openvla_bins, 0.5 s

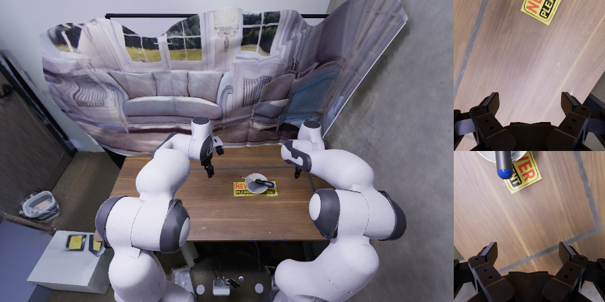R 381 106 1146, 7 67 74, 41 -70 59, 81. L -104 98 1100, 0 68 74, 45 66 -60, 81. Camera 1153, 0 -67 -74

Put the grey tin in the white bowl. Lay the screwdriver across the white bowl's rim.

128 128 128 128 128 128 244 128 128 128 128 128 128 242
